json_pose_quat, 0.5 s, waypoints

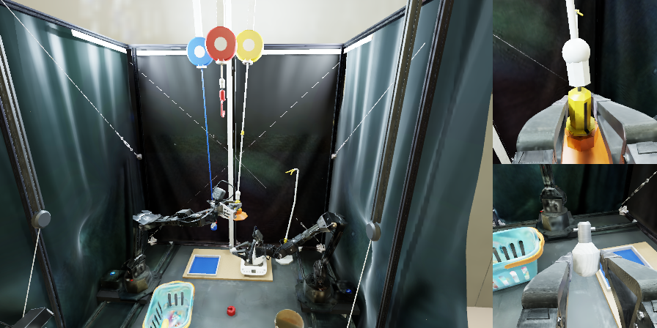R 26 -49 263, 14 99 -4, 99 -14 -2, 29. L 41 -63 517, 75 -66 2, -66 -75 -2, 20. Camera -999 -168 1026, 96 6 -28, 6 -100 1
{"right": {"position": [0.026, -0.049, 0.263], "rotation": [0.460, -0.548, -0.469, -0.518], "gripper": 0.029}, "left": {"position": [0.041, -0.063, 0.517], "rotation": [0.247, 0.652, -0.251, 0.671], "gripper": 0.020}}

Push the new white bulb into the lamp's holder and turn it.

{"right": {"position": [0.037, -0.063, 0.345], "rotation": [0.509, -0.456, -0.364, -0.632], "gripper": 0.000}, "left": {"rotation": [0.247, 0.652, -0.252, 0.671], "gripper": 0.000}}
